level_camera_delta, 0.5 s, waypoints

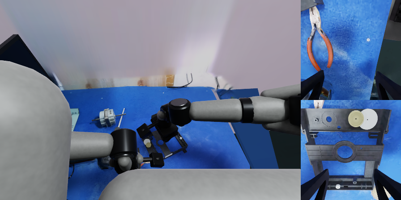R 54 565 330, 0 100 0, -45 0 89, 63. L -66 576 178, 0 100 0, 13 0 -99, 72. Base. Camera 643, 0 73 69, 100 0 0

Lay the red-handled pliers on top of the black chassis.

R500500500500500500501 L500500500500500500499 B525500495
